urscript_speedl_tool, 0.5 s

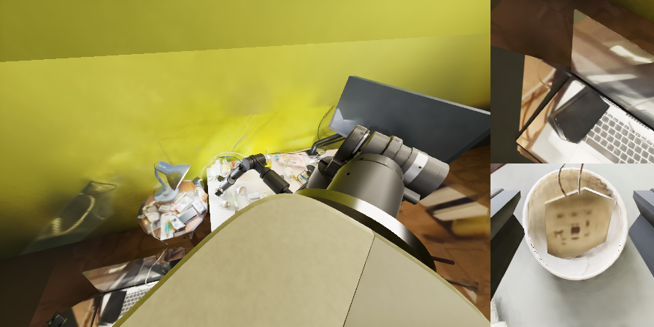R -150 817 577, -48 86 20, 39 0 92, 51. L -674 778 -7, -56 68 48, 66 0 75, 78. Base. Head -49 46. Camera 876, 0 72 70, 100 0 0

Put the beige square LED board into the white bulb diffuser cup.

speedl(in_tool([0.072, 0.000, -0.102, -0.01, -0.55, 0.00]), a=5) # right
rq_move(82) # right
speedl(in_tool([0.000, 0.000, 0.000, 0.00, 0.00, 0.00]), a=5) # left
rq_move(0) # left
set_base([0.000, 0.000, -0.002])
set_head([0.00, 0.00])
